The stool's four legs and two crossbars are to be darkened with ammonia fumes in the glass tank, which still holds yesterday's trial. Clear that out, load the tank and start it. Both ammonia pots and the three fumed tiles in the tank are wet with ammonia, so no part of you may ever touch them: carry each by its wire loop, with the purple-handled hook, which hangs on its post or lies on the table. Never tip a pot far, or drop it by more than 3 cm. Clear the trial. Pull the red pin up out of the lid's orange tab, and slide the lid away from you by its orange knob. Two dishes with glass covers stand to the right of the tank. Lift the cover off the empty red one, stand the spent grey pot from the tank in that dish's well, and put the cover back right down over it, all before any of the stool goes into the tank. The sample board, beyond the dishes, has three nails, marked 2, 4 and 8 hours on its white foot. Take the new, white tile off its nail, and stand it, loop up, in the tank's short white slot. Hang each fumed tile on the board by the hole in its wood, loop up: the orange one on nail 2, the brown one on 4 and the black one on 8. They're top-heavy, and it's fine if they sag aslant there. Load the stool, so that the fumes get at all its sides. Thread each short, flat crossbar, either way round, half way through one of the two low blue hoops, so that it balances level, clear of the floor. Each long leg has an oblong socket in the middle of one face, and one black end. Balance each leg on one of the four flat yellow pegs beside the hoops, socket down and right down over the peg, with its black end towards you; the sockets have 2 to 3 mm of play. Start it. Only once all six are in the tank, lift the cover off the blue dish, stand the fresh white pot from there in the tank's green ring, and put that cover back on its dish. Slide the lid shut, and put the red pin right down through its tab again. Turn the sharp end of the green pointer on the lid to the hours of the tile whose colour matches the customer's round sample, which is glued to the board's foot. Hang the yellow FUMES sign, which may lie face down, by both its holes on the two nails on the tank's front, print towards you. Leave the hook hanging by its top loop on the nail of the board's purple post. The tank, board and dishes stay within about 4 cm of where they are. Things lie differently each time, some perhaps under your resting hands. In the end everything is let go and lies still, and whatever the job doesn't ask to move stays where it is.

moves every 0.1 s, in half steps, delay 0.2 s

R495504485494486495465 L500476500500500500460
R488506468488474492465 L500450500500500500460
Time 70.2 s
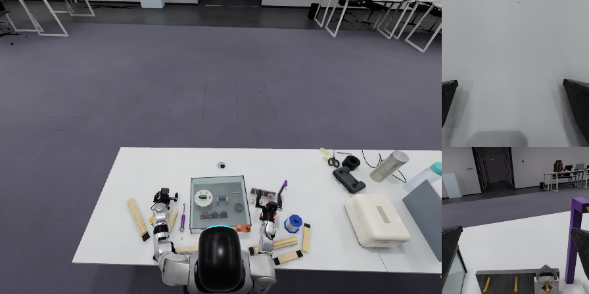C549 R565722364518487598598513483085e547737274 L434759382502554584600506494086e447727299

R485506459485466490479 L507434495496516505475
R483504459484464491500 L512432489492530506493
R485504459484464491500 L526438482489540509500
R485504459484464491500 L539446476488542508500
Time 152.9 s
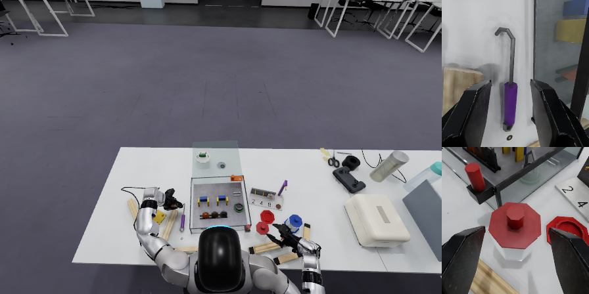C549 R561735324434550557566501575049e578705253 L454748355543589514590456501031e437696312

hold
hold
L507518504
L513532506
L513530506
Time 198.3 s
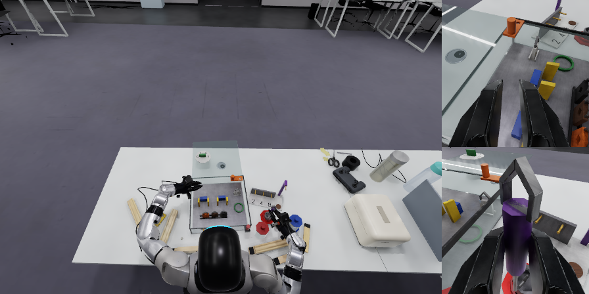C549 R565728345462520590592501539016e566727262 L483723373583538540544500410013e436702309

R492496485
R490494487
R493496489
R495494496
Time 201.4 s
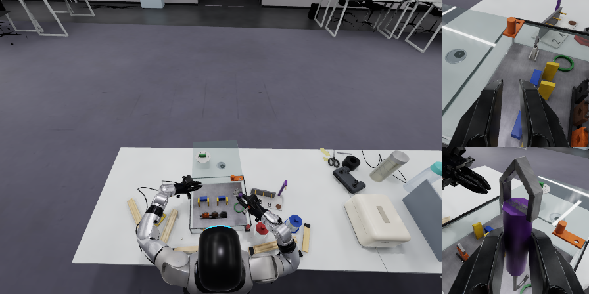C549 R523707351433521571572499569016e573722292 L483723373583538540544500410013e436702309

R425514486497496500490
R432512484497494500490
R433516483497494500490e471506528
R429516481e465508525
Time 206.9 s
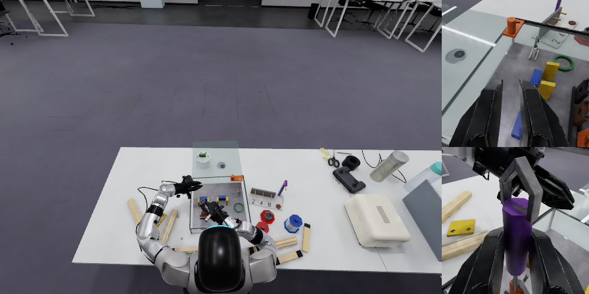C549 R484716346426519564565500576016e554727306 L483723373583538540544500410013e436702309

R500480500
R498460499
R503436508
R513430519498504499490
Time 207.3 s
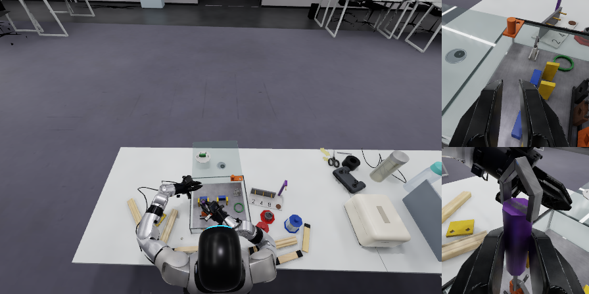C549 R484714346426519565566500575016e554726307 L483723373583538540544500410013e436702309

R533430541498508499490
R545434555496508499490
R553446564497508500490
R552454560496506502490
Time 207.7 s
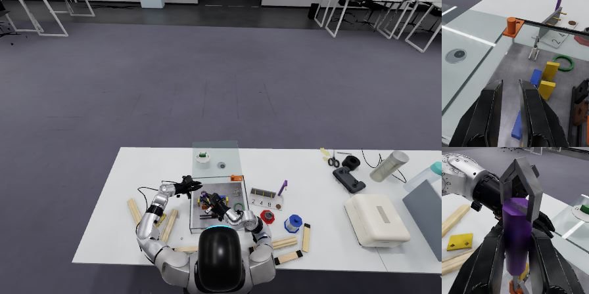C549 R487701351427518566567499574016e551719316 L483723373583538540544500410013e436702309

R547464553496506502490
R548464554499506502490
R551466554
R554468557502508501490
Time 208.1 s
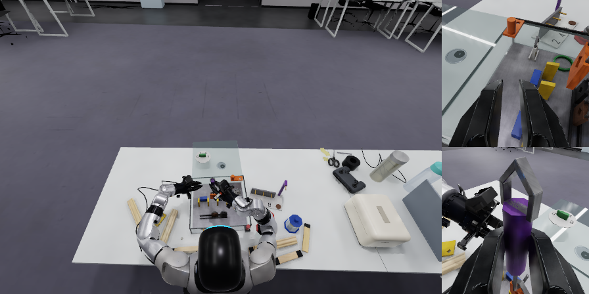C549 R496693360430519568570500572016e556711319 L483723373583538540544500410013e436702309

R558470555502508501490
R561470555502508501490
R559470551502508501490
R563470546502508501490
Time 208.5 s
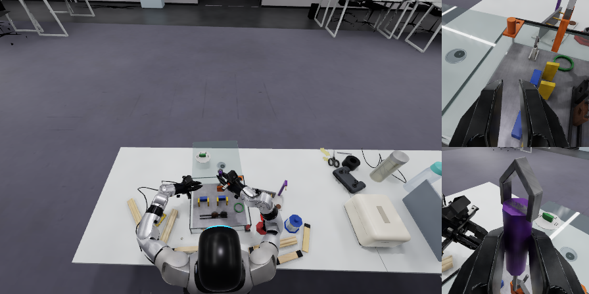C549 R504690369431520570571500570016e561706319 L483723373583538540544500410013e436702309

R570472544502508501490
R570474541503508503490
R571480531503508503490
R576486525503508503490
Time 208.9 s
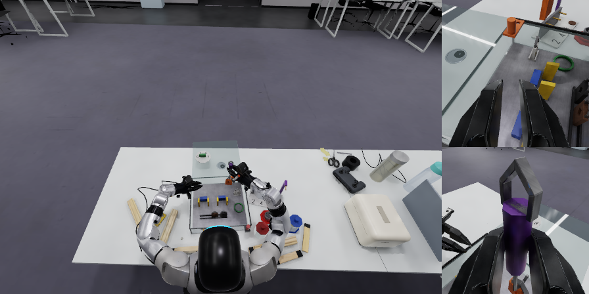C549 R516686377434521572574501567016e566701317 L483723373583538540544500410013e436702309

R577490521503510503490
R577496508504510501490
R579504497504510501490
R573504491504508501490
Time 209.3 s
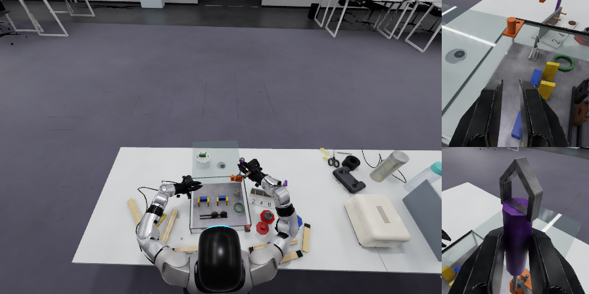C549 R528687380437521575577501564016e572699313 L483723373583538540544500410013e436702309

R562510482507506501490
R559520477509508502490
R552520476507508501490
R539520478510506501490
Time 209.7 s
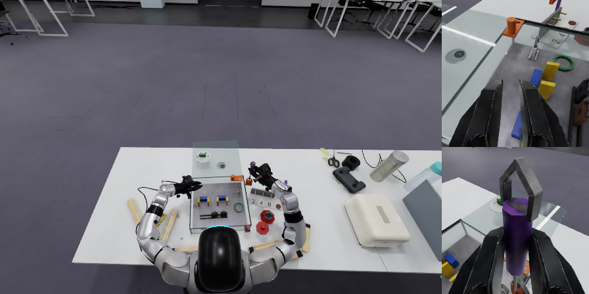C549 R540693378441523577580503560016e577701306 L483723373583538540544500410013e436702309

R535532480511506499490
R531536482510506501490
R522532490511506499490
R514528496510506498490
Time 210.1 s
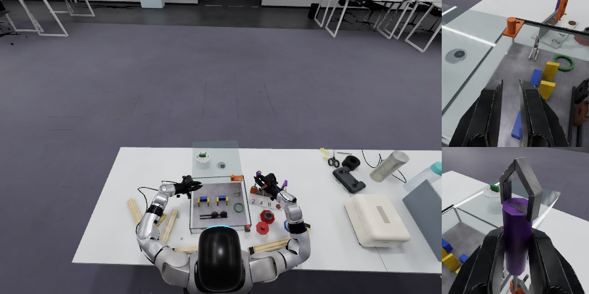C549 R547703373443522579582503557016e580707296 L483723373583538540544500410013e436702309

R511530499507504498490
R510526498505504497490
R508524499
R507518501
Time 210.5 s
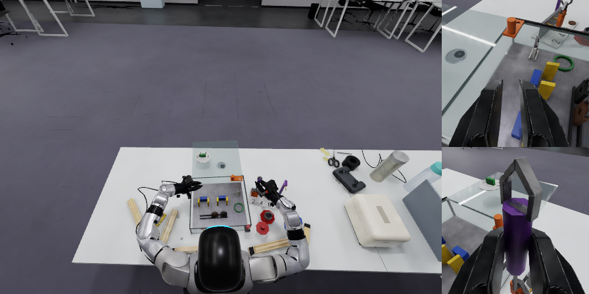C549 R549711372445520581583502556016e580712291 L483723373583538540544500410013e436702309

R506512502
R506512502
R506512502
R506512502
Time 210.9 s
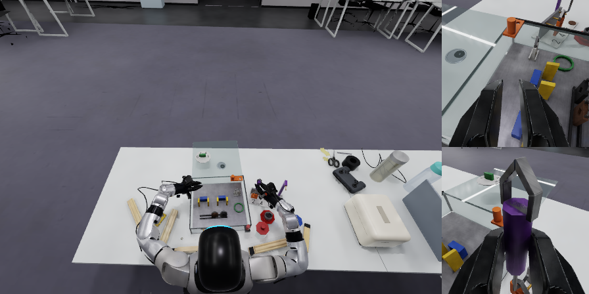C549 R549715371446520582583501555016e579715289 L483723373583538540544500410013e436702309

R507512501
R507508501
R506502502
R506496502
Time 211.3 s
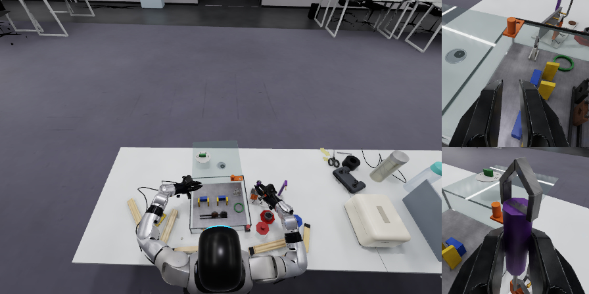C549 R549718371446520582584501555016e578716289 L483723373583538540544500410013e436702309

R506496502
R506494502
R506494502
R504494501
R504494501
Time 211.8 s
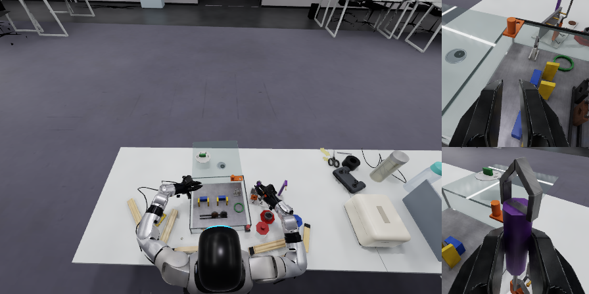C549 R550719371446520582584501555016e578716289 L483723373583538540544500410013e436702309

R503496503
hold
hold
hold
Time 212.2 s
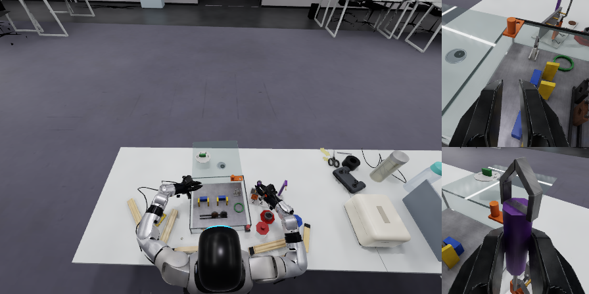C549 R550718372446520582584500555016e578716289 L483723373583538540544500410013e436702309

hold
R499500504
R498500509499498502490
R500502516
R504504520
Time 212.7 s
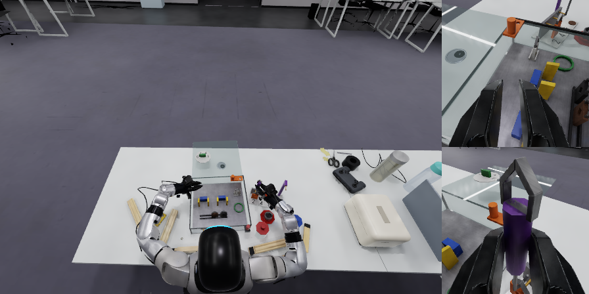C549 R550718372446519582584500555016e578716289 L483723373583538540544500410013e436702309

R505506522
R504506520
R503506515
R501508511
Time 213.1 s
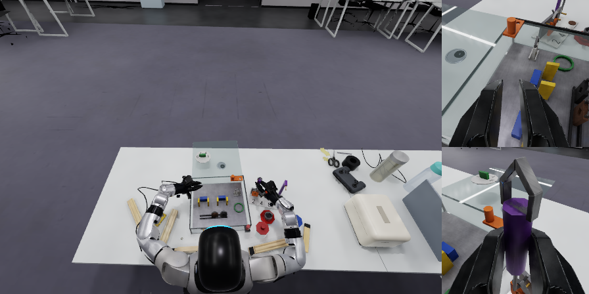C549 R551717376446519582583500555016e578715293 L483723373583538540544500410013e436702309

R501508511
R498508509
R496508505
R497506500
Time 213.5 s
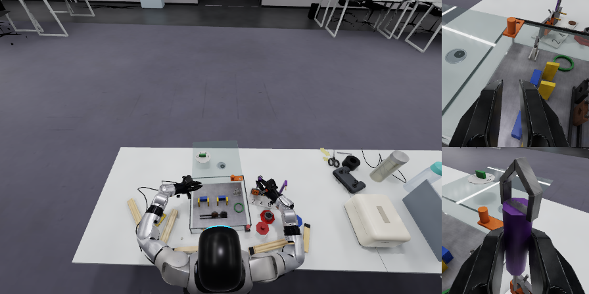C549 R552718378446520582584500555016e577715295 L483723373583538540544500410013e436702309

R496504499
R496506499
R496508499
R496510499
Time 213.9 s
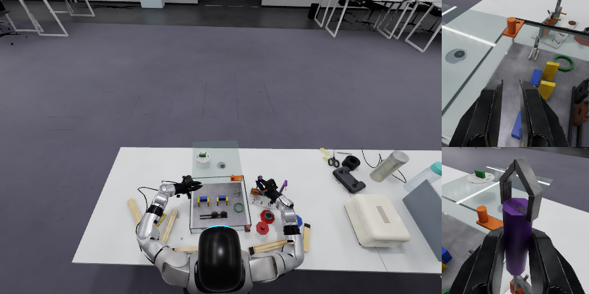C549 R552718378446520582584500555016e577715295 L483723373583538540544500410013e436702309

R497512500
R497510500
R498508499
R496504499
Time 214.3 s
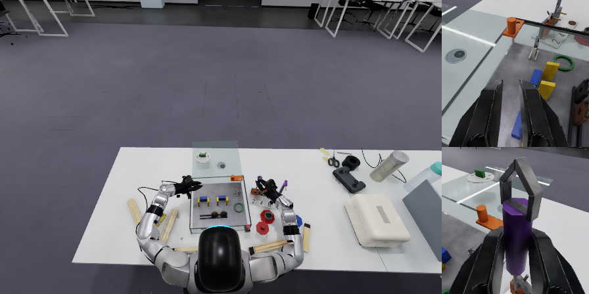C549 R552719378446519582584500555016e577715295 L483723373583538540544500410013e436702309

R496504499
R496504499
R496504499
R497504497
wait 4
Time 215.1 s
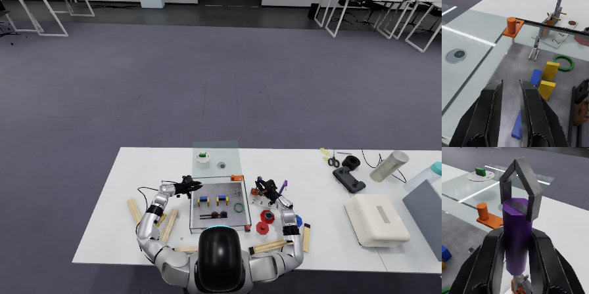C549 R551720378446520582583500555016e576716295 L483723373583538540544500410013e436702309

R500502500
R500504500
R503504500
R503506500
R503508500
R503510500
R504508501
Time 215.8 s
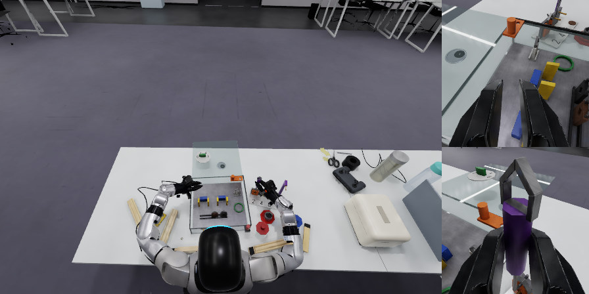C549 R551721378446520582583501555016e576716295 L483723373583538540544500410013e436702309

R502504501
hold
hold
hold
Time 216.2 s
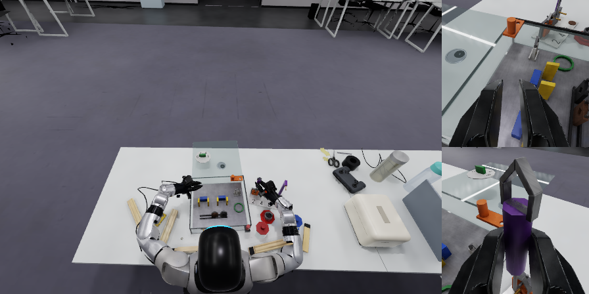C549 R551722378446520582583501555016e576717294 L483723373583538540544500410013e436702309

hold
R501498496
R501498493
R501498490
R501494490
R501494490
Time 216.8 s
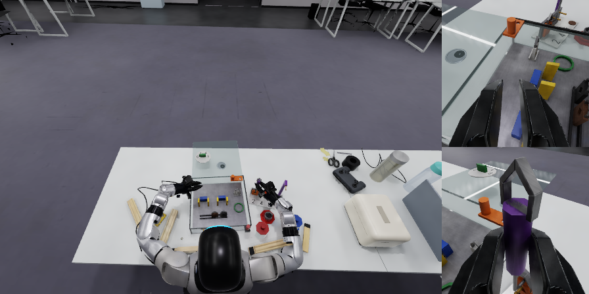C549 R551723377445520581583501556016e576717294 L483723373583538540544500410013e436702309

R501494490
R500496487
R500496484
R500494487
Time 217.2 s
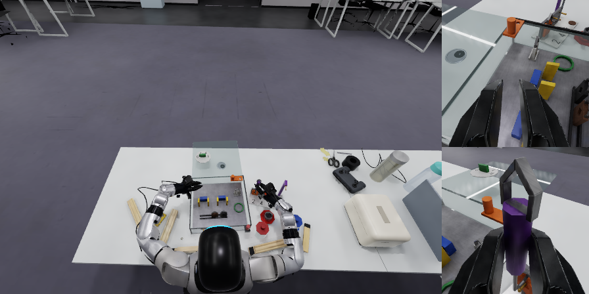C549 R551722375445520581583501556016e577717292 L483723373583538540544500410013e436702309

R500494487
R499494486
R500496487
R501494493
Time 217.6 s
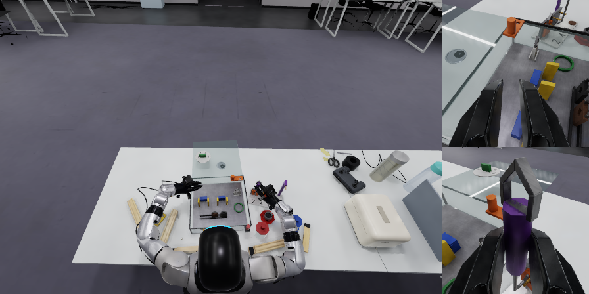C549 R550722373445520581583501556016e577717290 L483723373583538540544500410013e436702309

R503496497
R503496500
R503498500
R504498501
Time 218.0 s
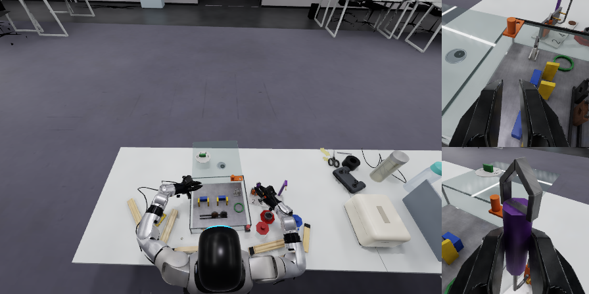C549 R550722371445519581583501556016e577717288 L483723373583538540544500410013e436702309

R503498500
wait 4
R501494496
R499488492
R496484489
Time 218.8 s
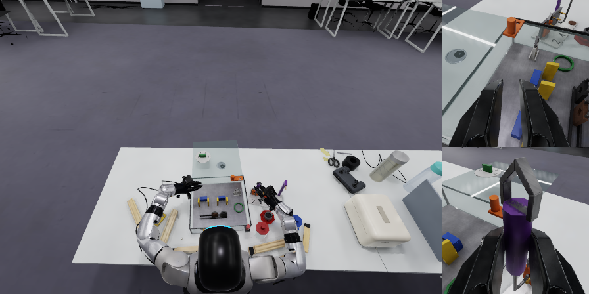C549 R550722371446520581583501555016e578717288 L483723373583538540544500410013e436702309

R495482490
R463466484499486504490
R432450478498472506490
R416456473498470506490
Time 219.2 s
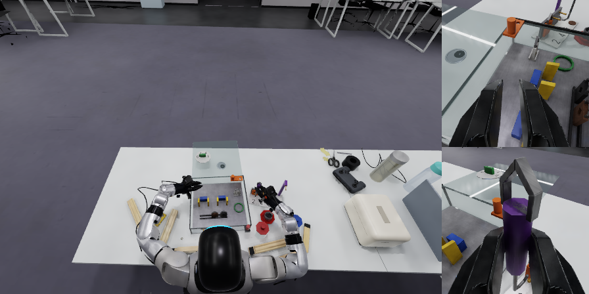C549 R549719370445520581583501556016e579716287 L483723373583538540544500410013e436702309

R415476470496476505490
R418490470496480505490
R446494480497488503490
R450502473499490502490
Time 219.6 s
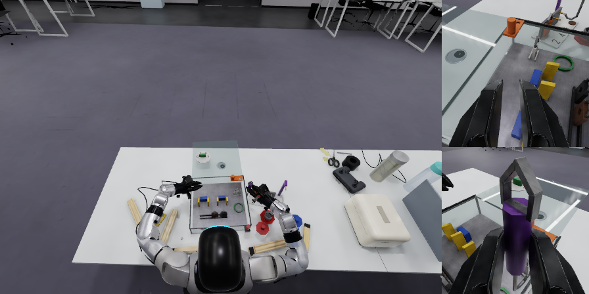C549 R536711365433518572573503568016e579714290 L483723373583538540544500410013e436702309

R443506462497490500490
R429506450499488502490
R452506467499492502490
R456512462500492500490
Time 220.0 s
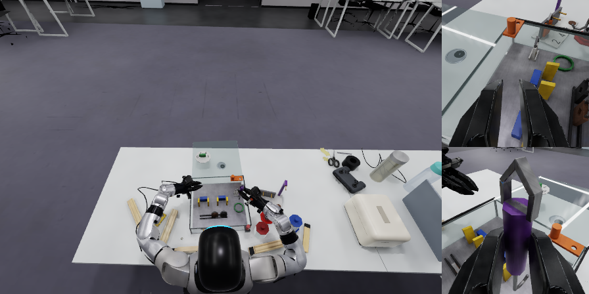C549 R526711360428518567569504573016e578716291 L483723373583538540544500410013e436702309

R452518454498492499490
R441520439498490499490
R458514459500492500490
R464520462500492500490
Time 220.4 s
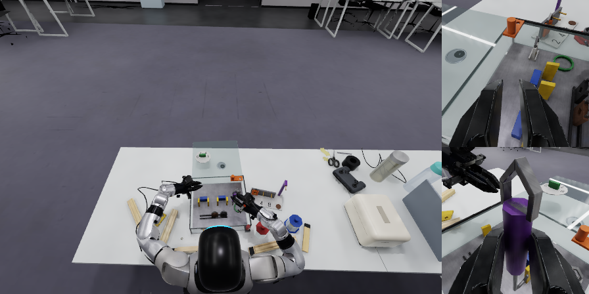C549 R518712353425518564565503576016e577718289 L483723373583538540544500410013e436702309

R469528463501494498490
R466528460501492498490
R470524467503494497490
R480516477
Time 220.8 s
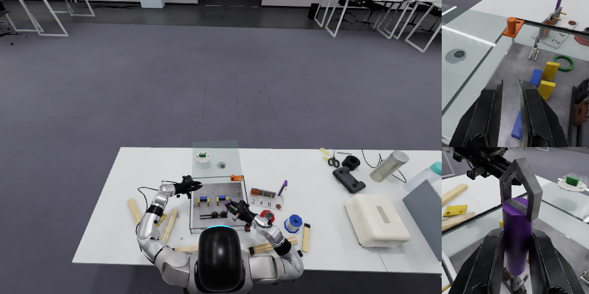C549 R512716345423519560562502579016e575720286 L483723373583538540544500410013e436702309

R488520487
R491522495
R494524498
R496522499e503496490
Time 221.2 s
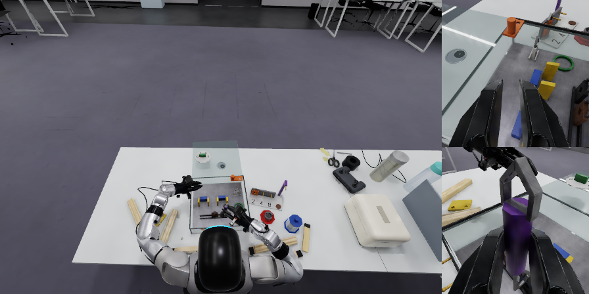C549 R509719342422520560561500579016e575722284 L483723373583538540544500410013e436702309

R496520499e505496491
R494520498
R494520498
R495516496
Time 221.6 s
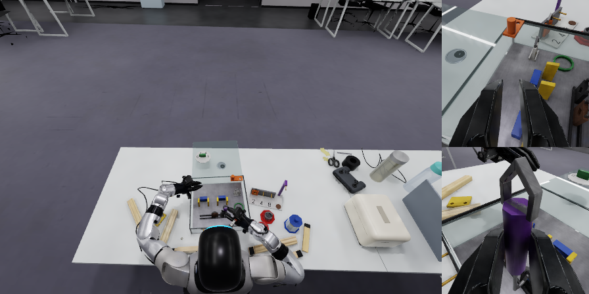C549 R509722342422520559561500580016e575722282 L483723373583538540544500410013e436702309

R495510496
R495506496
R495504496
R495504496
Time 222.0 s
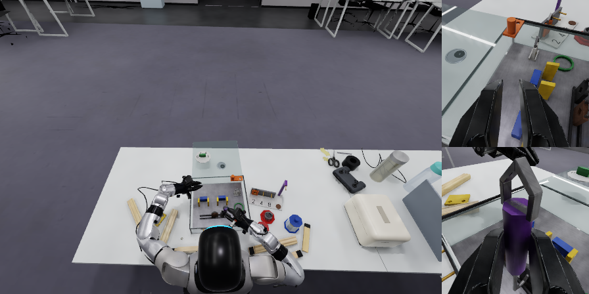C549 R509724342422520560561500579016e575722281 L483723373583538540544500410013e436702309

R495504496
R495504496
R497502497
hold
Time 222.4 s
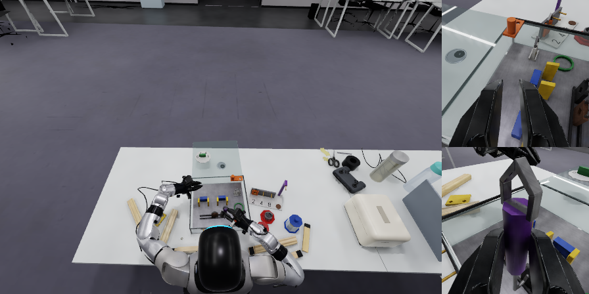C549 R509724342422520559561500580016e575722281 L483723373583538540544500410013e436702309

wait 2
R500500503
R502498507
R502498513
R500498516
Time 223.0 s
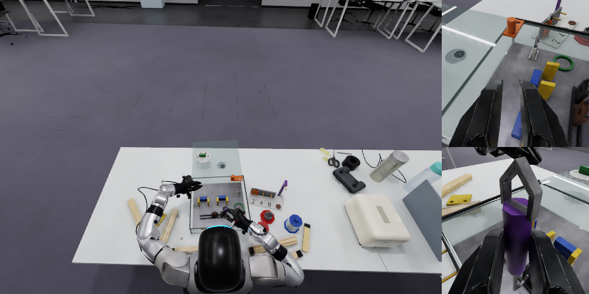C549 R509725342422520559561501580016e575722281 L483723373583538540544500410013e436702309

R499498517
R499500517
R497502516
R499504517
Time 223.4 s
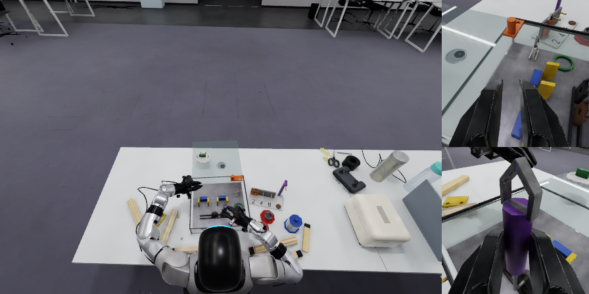C549 R509724345422519560561500579016e574723283 L483723373583538540544500410013e436702309

R498500512
R500498506
R499486502
R500478500
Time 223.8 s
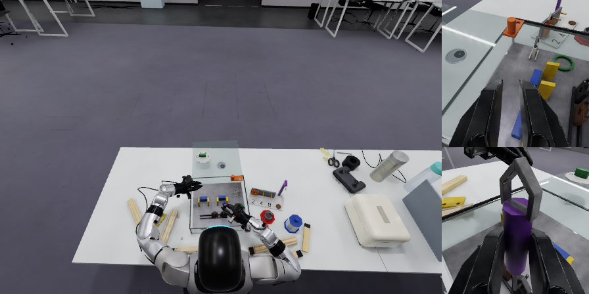C549 R508724347422519559561500580016e573723286 L483723373583538540544500410013e436702309

R502460501e513478522
R503450500e516472527
R500462500
R501482498
